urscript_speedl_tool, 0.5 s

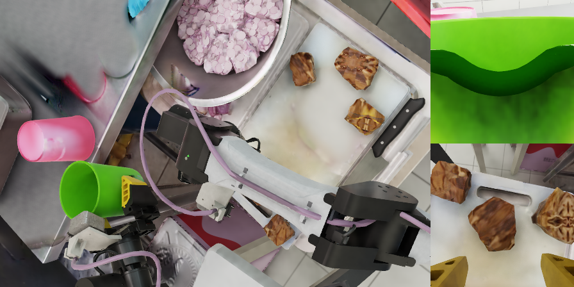R -463 854 -118, -23 89 -40, -91 -6 41, 58. L -652 701 -145, -48 16 86, 87 -1 49, 88. Camera 960, -53 85 -6, 85 53 0

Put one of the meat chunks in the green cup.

speedl(in_tool([0.001, 0.000, 0.000, -0.01, 0.00, 0.00]), a=5) # right
rq_move(94) # right
speedl(in_tool([-0.001, 0.000, 0.000, 0.00, 0.00, 0.00]), a=5) # left
rq_move(127) # left
